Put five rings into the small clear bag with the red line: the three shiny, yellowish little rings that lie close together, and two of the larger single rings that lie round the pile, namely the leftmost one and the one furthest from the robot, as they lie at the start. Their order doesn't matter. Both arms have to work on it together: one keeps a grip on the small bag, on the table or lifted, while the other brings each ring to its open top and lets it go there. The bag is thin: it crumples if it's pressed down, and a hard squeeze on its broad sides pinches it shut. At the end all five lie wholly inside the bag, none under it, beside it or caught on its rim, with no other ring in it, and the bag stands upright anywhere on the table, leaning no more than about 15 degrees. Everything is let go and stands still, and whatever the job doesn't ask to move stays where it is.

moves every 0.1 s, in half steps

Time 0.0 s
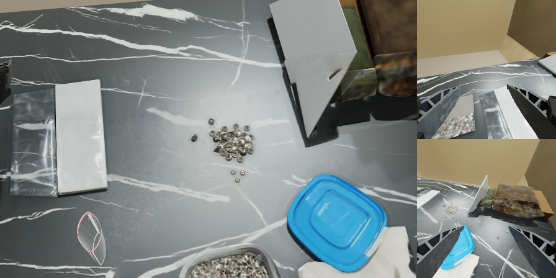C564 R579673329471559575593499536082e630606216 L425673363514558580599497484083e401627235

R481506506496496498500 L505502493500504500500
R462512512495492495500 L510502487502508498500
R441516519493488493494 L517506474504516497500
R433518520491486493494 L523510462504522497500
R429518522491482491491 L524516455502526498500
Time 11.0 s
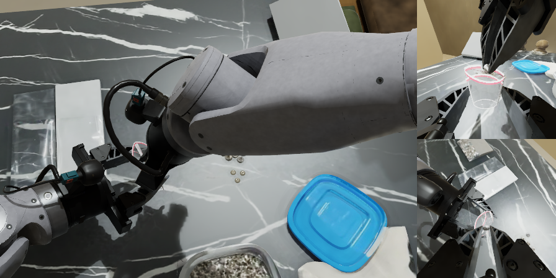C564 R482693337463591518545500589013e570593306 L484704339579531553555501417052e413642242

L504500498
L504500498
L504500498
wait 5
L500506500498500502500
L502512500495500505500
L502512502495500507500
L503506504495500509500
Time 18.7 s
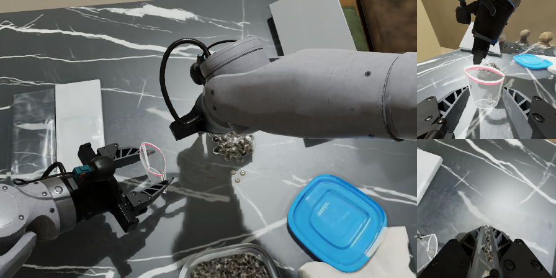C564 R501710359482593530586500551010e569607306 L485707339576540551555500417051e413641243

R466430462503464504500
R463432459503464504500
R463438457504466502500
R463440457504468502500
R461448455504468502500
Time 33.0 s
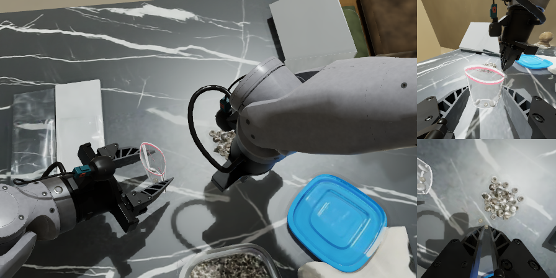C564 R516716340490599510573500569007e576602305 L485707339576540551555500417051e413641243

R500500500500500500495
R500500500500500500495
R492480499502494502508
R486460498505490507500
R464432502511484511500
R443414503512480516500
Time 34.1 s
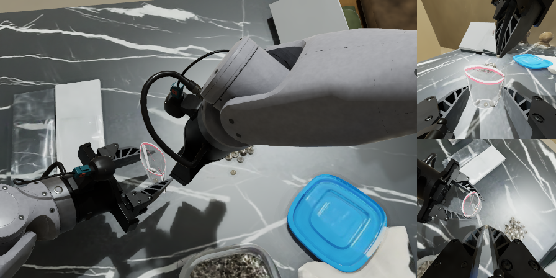C564 R495694338470594517553502585007e577592305 L485707339576540551555500417051e413641243

R466484498505492505500
R462488499505492507500
R460488499505492507500
R470492498503494504500
R480494500
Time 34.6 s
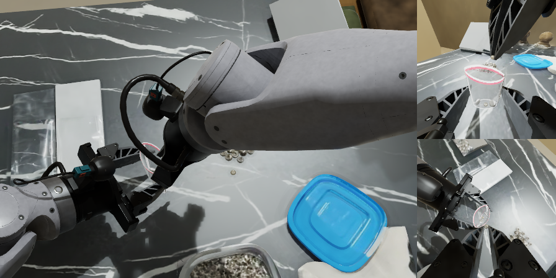C564 R488692337466592518548501588007e574592306 L485707339576540551555500417051e413641243

R484498502502498502500
R484502502502496502500
R482504500502496504500
R484502500504498502500
R486502498502498502500
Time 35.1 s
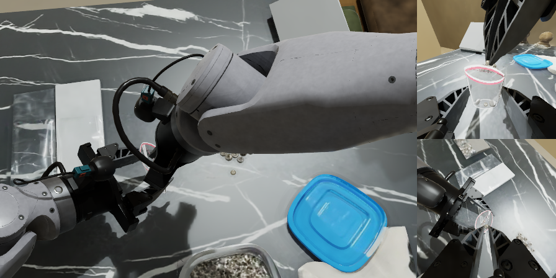C564 R485693337464591518546500589007e572593306 L485707339576540551555500417051e413641243

R486502498502496502500
R486502500
R490502501
R494500501
R498498504
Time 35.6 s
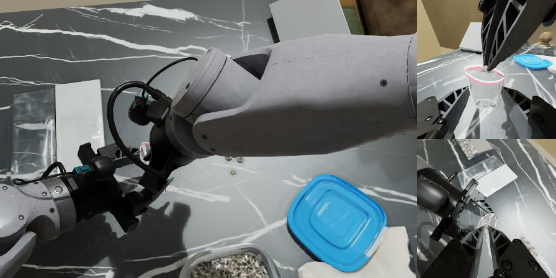C564 R483694337463591518545500589007e571594306 L485707339576540551555500417051e413641243

R498498502
R498498502
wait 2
R498498502502500502514
R498498502502500502511
R502494498500500500506
R502488500
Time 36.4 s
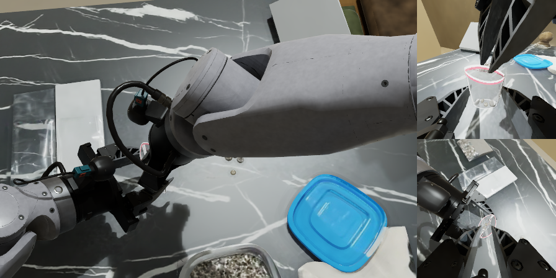C564 R483693337462591519545500589018e572594306 L485707339576540551555500417051e413641243

R512488503498508498500
R522494505496516498500
R537504507493526495500
R547510508491534495500
R550520506491536495500
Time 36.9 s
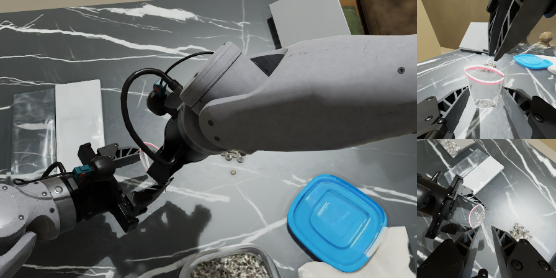C564 R491693339470593521563502578018e575594306 L485707339576540551555500417051e413641243

R548526504491536493500
R544532503489538493500
R540534505491538495500
R539538507491538493500
R538542505491538493500
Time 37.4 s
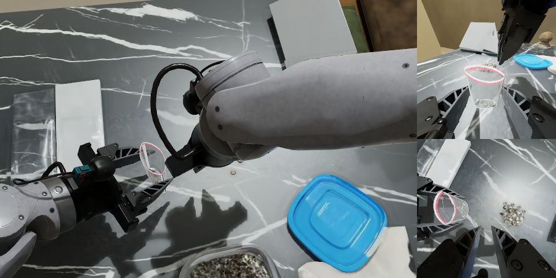C564 R502702340484597520585503552018e576599305 L485707339576540551555500417051e413641243

R534540504491538493500
R530538500491534495500
R520526502494522497500
R516522502494518497500
R516520502495518495500
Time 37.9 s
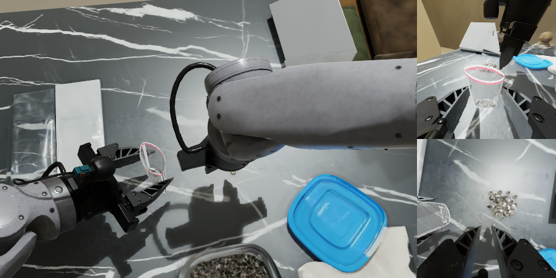C564 R508709340493598517595502530018e575603305 L485707339576540551555500417051e413641243

R514518502497516496500
R510514501498514498500
R508512501498510500500
R506508501498506500500
R506508501498506500500
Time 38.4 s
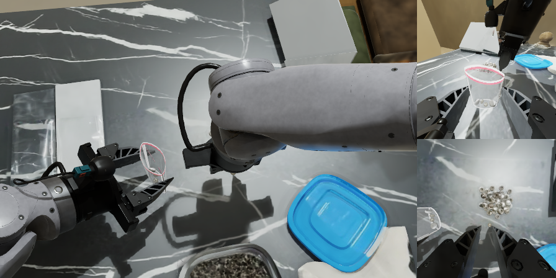C564 R511712341496599515598501521018e574606305 L485707339576540551555500417051e413641243

R506508501498508498500
R506510501498510498500
R504508500498508500500
R504506500
R504502500
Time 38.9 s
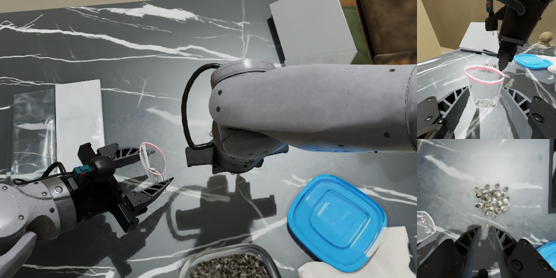C564 R512714341498599514599500516018e574607305 L485707339576540551555500417051e413641243

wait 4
R500506500
R500510498
R502512498
R502514498
R500510498
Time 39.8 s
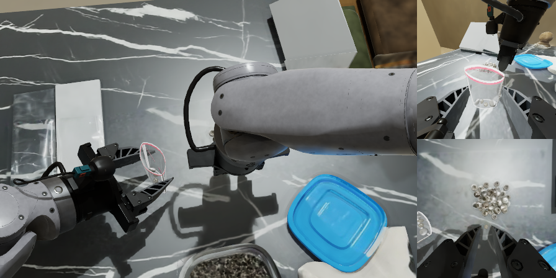C564 R512716340497599514599501515018e574608305 L485707339576540551555500417051e413641243

R500506498500500498495
R500504500500500498495
R500502500500500500495
R500502498500500500495
R500502498500500500495
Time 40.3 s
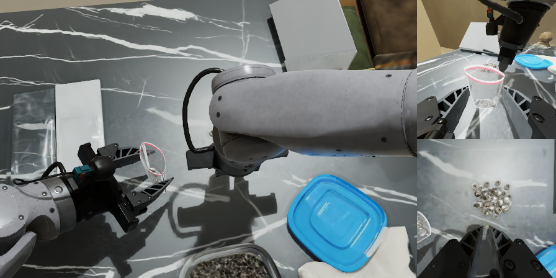C564 R512716340497599514599500515009e573608305 L485707339576540551555500417051e413641243

R502502500500500500495
R502502500500500500495
R502502500500500500495
R502500500500500500495
R498490500502492500495
R494478499504486502508
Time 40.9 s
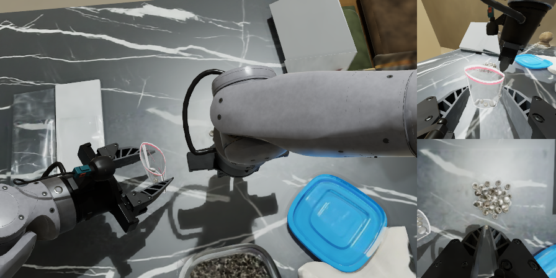C564 R512715340497599514598501518006e574607305 L485707339576540551555500417051e413641243

R484458500507474505500
R480446502509466507500
R472444501511462507500
R468446502511462507500
R460450499509462507500
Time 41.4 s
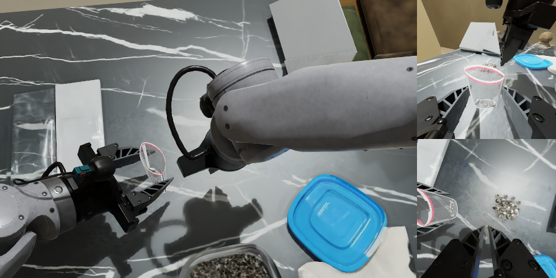C564 R505704339486597519588503548007e577600305 L485707339576540551555500417051e413641243

R460452499511464507500
R454456496511464507500
R452458496509462507500
R448464496509462507500
R450468496509466507500
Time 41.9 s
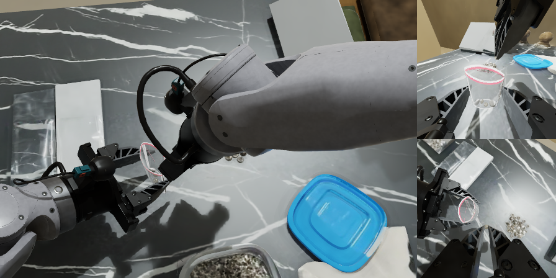C564 R494695339473594521567503574007e577595305 L485707339576540551555500417051e413641243

R464478496505478505500
R470486498505482505500
R468492498505482505500
R470494496506484503500
R476496497504486502500
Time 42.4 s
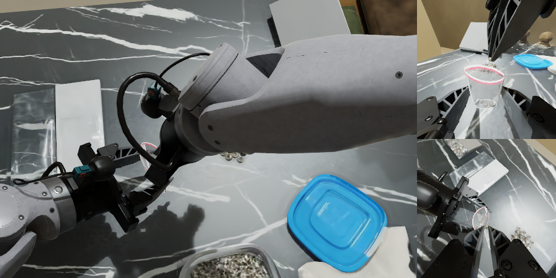C564 R487693338466592520554502584007e574594306 L485707339576540551555500417051e413641243

R480496500504488502500
R488496503504494502500
R490498501502494502500
R488500499502492500500
R488504499502492500500
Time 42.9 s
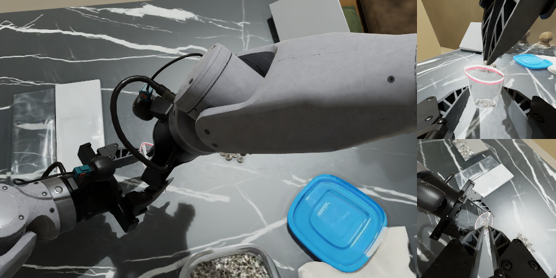C564 R484693338464591519548501588007e572594306 L485707339576540551555500417051e413641243

R486504496502492502500
R490504499502494502500
R494502499
R496500500
R496498500
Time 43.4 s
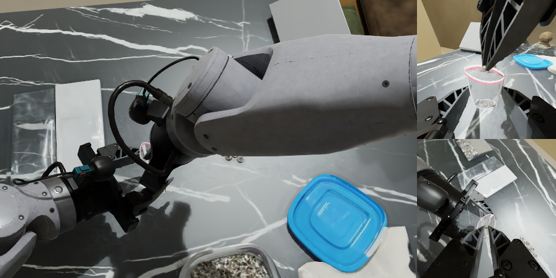C564 R483694337462591519545500589007e572594306 L485707339576540551555500417051e413641243

R496498502
R498498502
hold
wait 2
R498498500500500500514
R498496500500500500514
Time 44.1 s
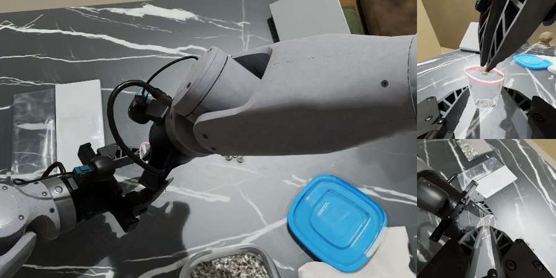C564 R483693338462591519545500589015e572594306 L485707339576540551555500417051e413641243

R498490500500500500509
R500486500
R506470499
R512458497
R531436490
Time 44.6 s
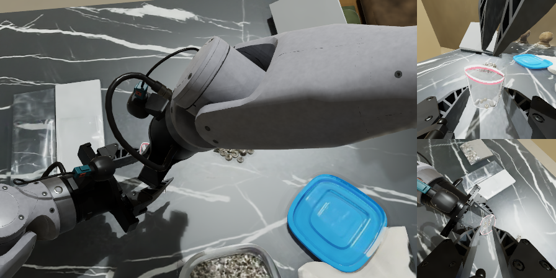C564 R484687336462591518544501590020e574590305 L485707339576540551555500417051e413641243

R551422480
R550434484
R540452489
R523478495
R510492501
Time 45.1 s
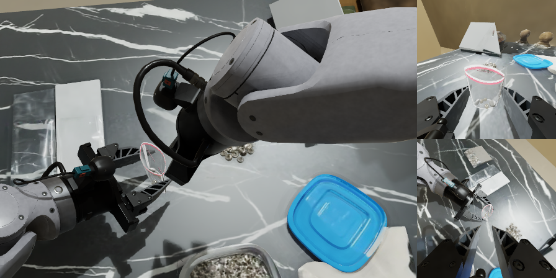C564 R492675332462591519544500590020e585583302 L485707339576540551555500417051e413641243

hold
hold
hold
L500500500500500500524
L500500500500500500524
L500500500500500500518
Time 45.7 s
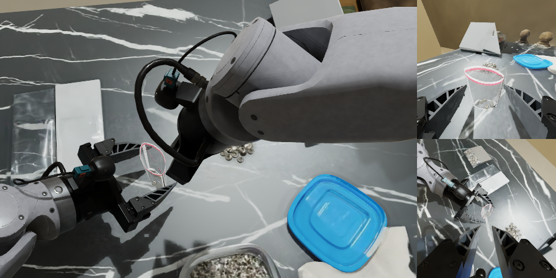C564 R493675332462591519545500589020e585582302 L485707339576540551555500417071e413641243

L498500500500500500505
hold
L498500498
L485486490
L474474483
L455450472
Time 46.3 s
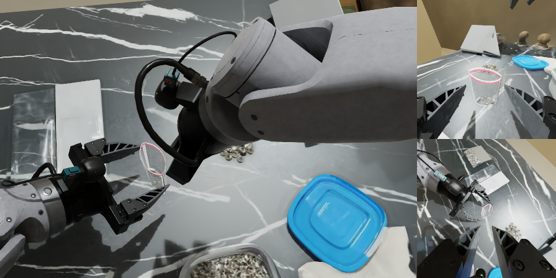C564 R493675332462591519545500589020e585582302 L481703337576540551555500417072e410638241

L446434463
L453440470
L470456478
L489478489
L497494496
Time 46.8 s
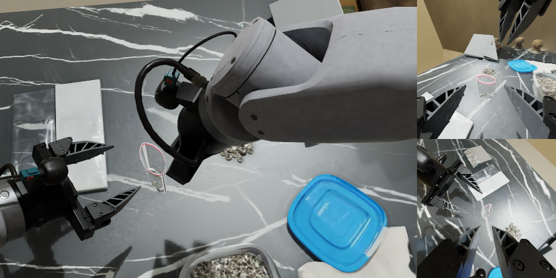C564 R493675332462591519545500589020e585582302 L473692332576540551556501417073e402629234

hold
hold
hold
hold
hold
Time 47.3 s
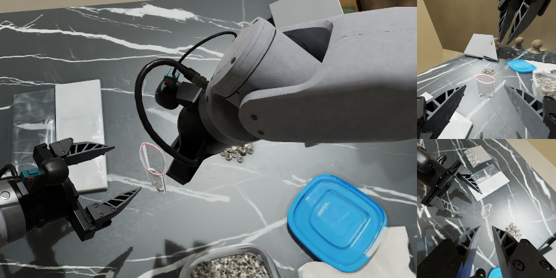C564 R493675332462591519545500589020e585582302 L474692332576540551555500417073e402629234

hold
hold
hold
hold
hold
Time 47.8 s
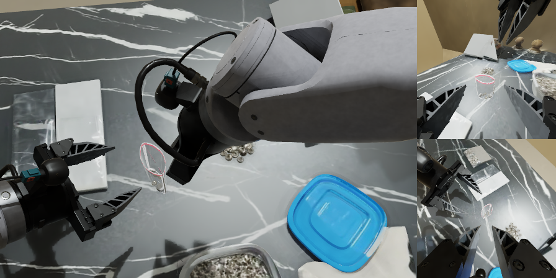C564 R493675332462591519545500589020e585582302 L474692332576540551555500417073e402629234

hold
hold
hold
hold
hold
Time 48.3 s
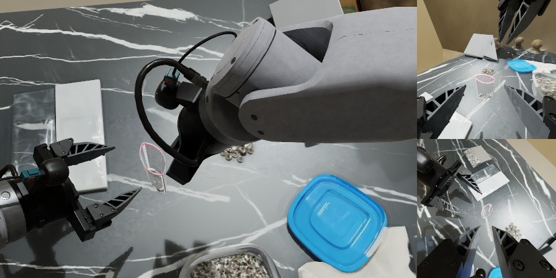C564 R493675332462591519545500589020e585582302 L474692332576540551555500417073e402629234

done
